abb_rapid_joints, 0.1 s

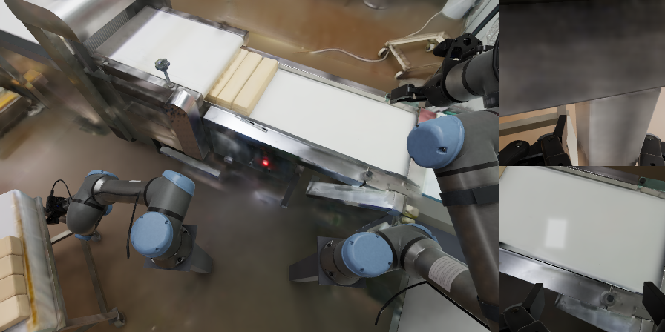R joints -73 -53 -112 -77 82 15, 368 -371 427, 49 0 -87, -1 -100 -1, 88. L joints -9 -206 -36 38 117 -12, 137 1120 -364, -33 87 -36, 94 35 0, 53. Camera -119 29 920, 46 2 -89, 9 -100 2
T_ROB_R: MoveAbsJ [-73.0,-52.9,-112.0,-76.6,81.9,15.0], vmax, fine, tool0;
T_ROB_R: g_MoveTo 87.6;
T_ROB_L: MoveAbsJ [-8.7,-205.8,-35.6,38.0,117.4,-11.8], vmax, fine, tool0;
T_ROB_L: g_MoveTo 53.0;

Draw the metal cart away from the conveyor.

T_ROB_L: MoveAbsJ [-8.4,-206.0,-34.9,37.6,117.4,-11.7], vmax, fine, tool0;
T_ROB_L: g_MoveTo 52.1;
